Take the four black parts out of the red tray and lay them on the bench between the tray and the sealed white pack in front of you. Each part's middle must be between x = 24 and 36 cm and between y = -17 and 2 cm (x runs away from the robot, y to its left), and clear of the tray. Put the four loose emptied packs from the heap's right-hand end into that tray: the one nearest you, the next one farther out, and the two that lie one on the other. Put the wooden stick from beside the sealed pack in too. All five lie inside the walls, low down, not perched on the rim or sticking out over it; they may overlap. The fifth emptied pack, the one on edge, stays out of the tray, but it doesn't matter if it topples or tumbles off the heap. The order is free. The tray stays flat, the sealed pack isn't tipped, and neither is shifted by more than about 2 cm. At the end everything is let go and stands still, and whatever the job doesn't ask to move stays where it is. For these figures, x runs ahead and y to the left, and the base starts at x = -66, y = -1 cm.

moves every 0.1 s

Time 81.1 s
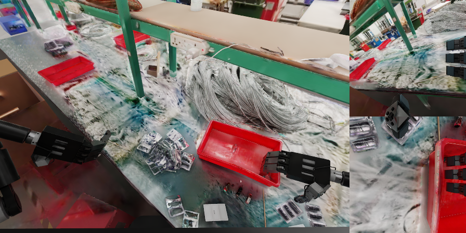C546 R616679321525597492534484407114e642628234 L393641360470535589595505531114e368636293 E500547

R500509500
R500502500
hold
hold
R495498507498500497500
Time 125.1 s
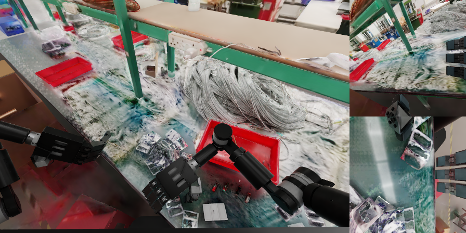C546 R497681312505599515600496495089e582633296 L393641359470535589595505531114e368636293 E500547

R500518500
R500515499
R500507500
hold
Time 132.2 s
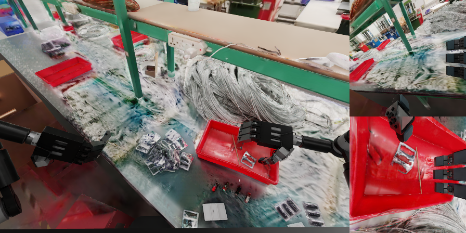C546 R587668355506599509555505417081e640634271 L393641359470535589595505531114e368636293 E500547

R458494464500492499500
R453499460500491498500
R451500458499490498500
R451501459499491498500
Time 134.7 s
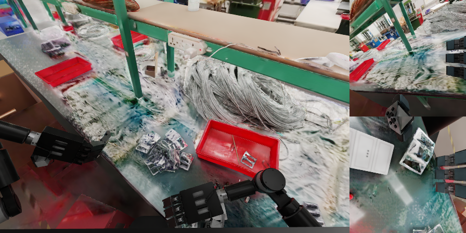C546 R513684292510599511590495458085e609644255 L393641359470535589595505531114e368636293 E500547

R500513500
R500507500
hold
hold
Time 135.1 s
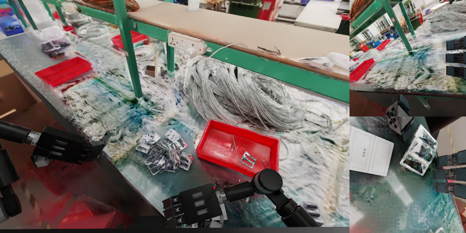C546 R513686292510599510590495457085e609644254 L393641359470535589595505531114e368636293 E500547

hold
R500501501500499504492
R501502501500499508492
R501501499500500508490
R500500499500500507488
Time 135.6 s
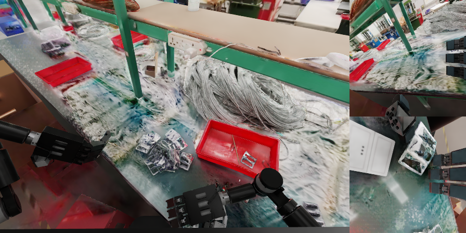C546 R513686292500599512591505458065e610644254 L393641359470535589595505531114e368636293 E500547

R500501499499499503493
R500502499499500500490
R500502500500500500494
R500500501500500500492
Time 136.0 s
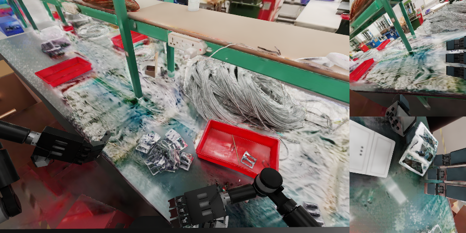C546 R513687292498599510591506459048e611644254 L393641359470535589595505531114e368636293 E500547

hold
hold
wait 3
R500491500
R500483500
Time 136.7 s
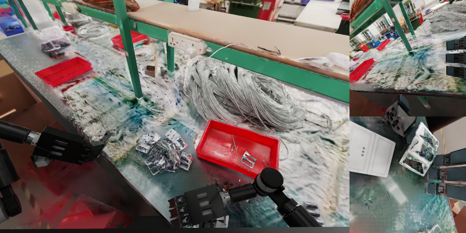C546 R513685291499599510591505459048e611644254 L393641359470535589595505531114e368636293 E500547

R500472501
R500464501
R500463501
R500465501
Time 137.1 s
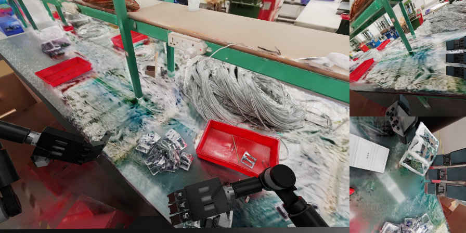C546 R513670291499600509591505459048e611644254 L393641359470535589595505531114e368636293 E500547

R500473501
R499481501
R500491500
R500498500
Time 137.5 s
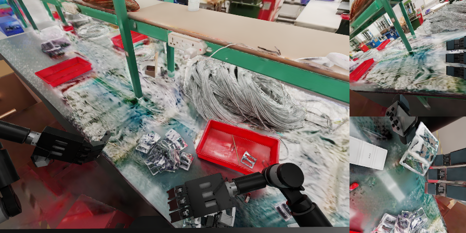C546 R513664292499599510591505459048e611644256 L393641359470535589595505531114e368636293 E500547

hold
hold
R507500510500502500500
R513500519500504500500
R519500529500506500500
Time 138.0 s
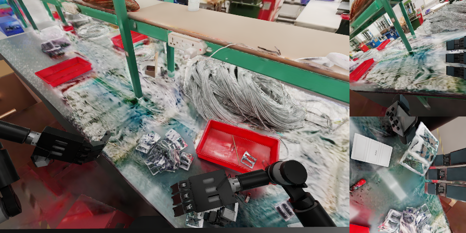C546 R517664297499599510589505455048e613644257 L393641359470535589595505531114e368636293 E500547

R524500535500508500500
R530499543500509500500
R533500549500510500500
R534500551501511500500
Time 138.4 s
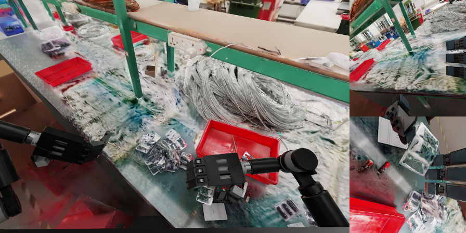C546 R530664316501599510582505443048e619642262 L393641359470535589595505531114e368636293 E500547

R535500550500511500500
R535499551500511500500
R534499551500511500500
R534500551500510500500
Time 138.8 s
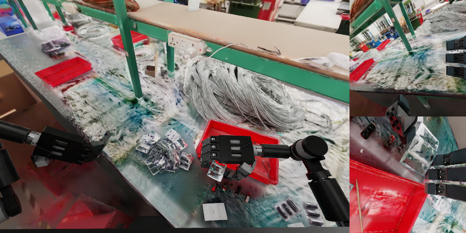C546 R545664338503599510571505430048e624641270 L393641359470535589595505531114e368636293 E500547

R534499551500510500500
R534499550500511500500
R534500550500511500500
R532503547500510500500
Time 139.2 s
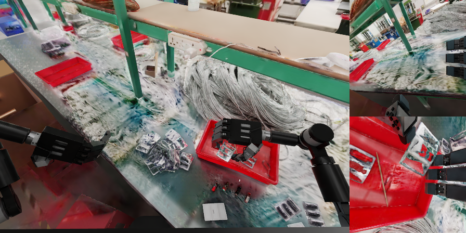C546 R559664360504599509559505420048e626638279 L393641359470535589595505531114e368636293 E500547

R529505543500509500500
R521517530500506500500
R514528520500504500500
R506536509
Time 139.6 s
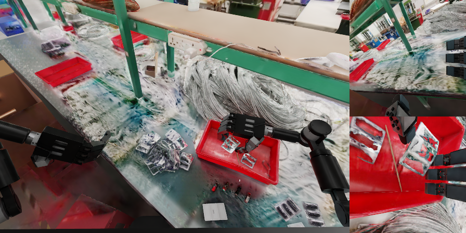C546 R568673372506599510552506415048e626636286 L393641359470535589595505531114e368636293 E500547

R501541502
R499533499
R499522499
R499507500500500501516
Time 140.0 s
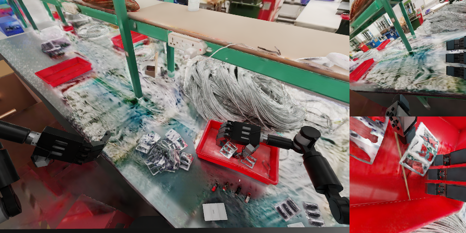C546 R568686372505599509552505415053e623636288 L393641359470535589595505531114e368636293 E500547

R499496500500500500516
R500495500500501500521
R500495500500500500517
R500498500500500500505
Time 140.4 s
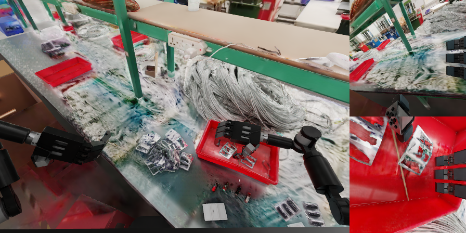C546 R568684372505599509552505415081e623636287 L393641359470535589595505531114e368636293 E500547

hold
hold
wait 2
R500488500
R500477500
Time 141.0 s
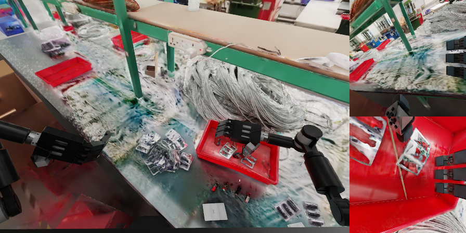C546 R567680372505599509552505415081e624636287 L393641359470535589595505531114e368636293 E500547

R498466498
R496457496499499500500
R487466488496498499506
R478476480495498498506
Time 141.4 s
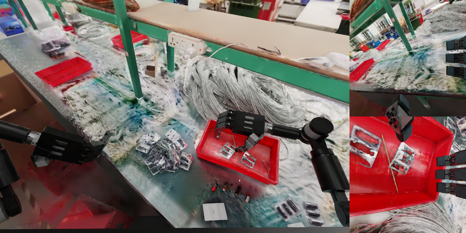C546 R564665369505600505553501415086e626637285 L393641359470535589595505531114e368636293 E500547

R465488468492496498510
R456497460490495499509
R452500457489495499511
R451500457488494498509
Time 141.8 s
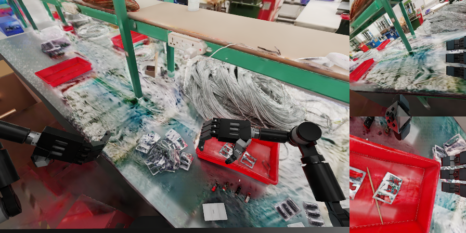C546 R545663351507599488559486420104e620640280 L393641359470535589595505531114e368636293 E500547

R457500461490495498509
R462501466491496498507
R471500475493497499500
R481500483496498500500
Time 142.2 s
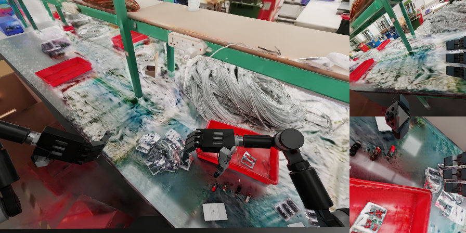C546 R531663338511597476562475426111e613641278 L393641359470535589595505531114e368636293 E500547

R491500492
R498500499
hold
hold
R500507500
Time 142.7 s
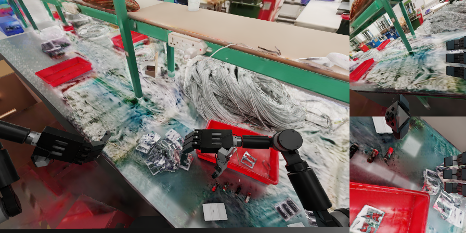C546 R529663337510597476563475426111e612642278 L393641359470535589595505531114e368636293 E500547

R500515500
R501522499
R501526499
R500522498
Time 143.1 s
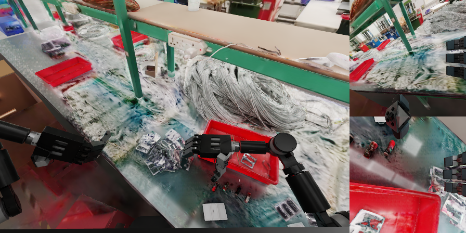C546 R530673337511597476563475426111e612642275 L393641359470535589595505531114e368636293 E500547

R500515499
R497509490
R494504481
R492504474
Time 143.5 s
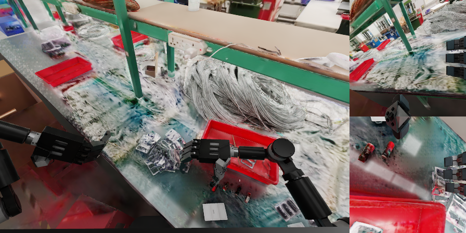C546 R528676333510597477562476426112e612643271 L393641359470535589595505531114e368636293 E500547

R491504471
R490504469
R490503468
R489502464
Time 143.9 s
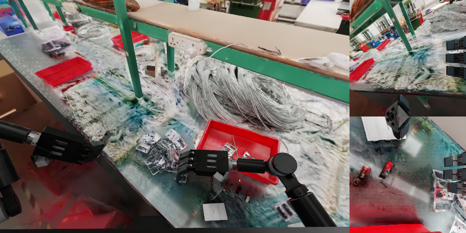C546 R524677319510597477562476426112e612644259 L393641359470535589595505531114e368636293 E500547

R488502462
R488502461
R488502461
R487501462
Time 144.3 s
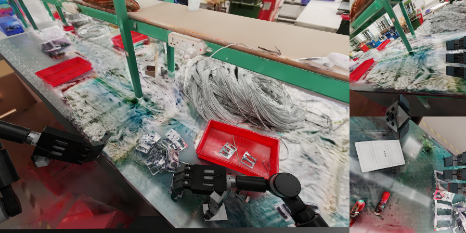C546 R518678303510597476563475426112e611642245 L393641359470535589595505531114e368636293 E500547

R487500462
R488500463
R489501464
R491501472
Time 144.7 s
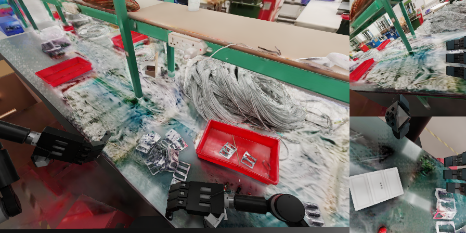C546 R513679287510596476563475427112e610639233 L393641359470535589595505531114e368636293 E500547

R493501479
R495492491500499500500
R497483501501498500500
R491483515505495500500
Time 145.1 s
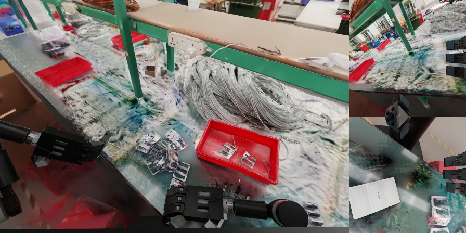C546 R511674285511597478565476428112e608639232 L393641359470535589595505531114e368636293 E500547

R484485524509491500500
R477491535513487501486
R472497544515484501486
R475502539513485500495
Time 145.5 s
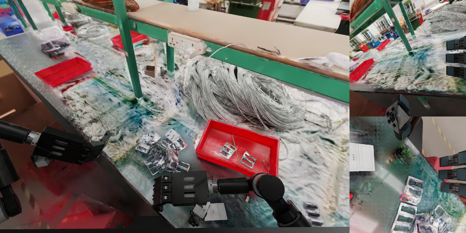C546 R501672300513599499578490438093e600644253 L393641359470535589595505531114e368636293 E500547

R479505533511488501493
R486508521507493501500
R493511509503497500500
R497506503
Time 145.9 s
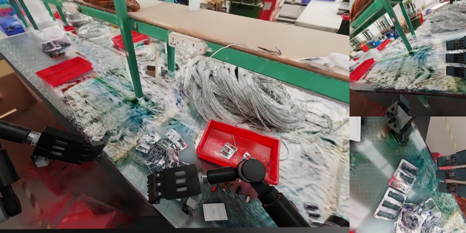C546 R497676308513599509584495446090e596644264 L393641359470535589595505531114e368636293 E500547

R500501500
hold
hold
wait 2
R502492500499501500500
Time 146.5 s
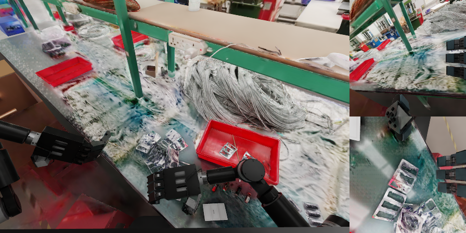C546 R497675308512599509584494446090e597644264 L393641359470535589595505531114e368636293 E500547

R503483499499503500500
R511484495498508500506
R519487492495513500506
R525491489493519500509
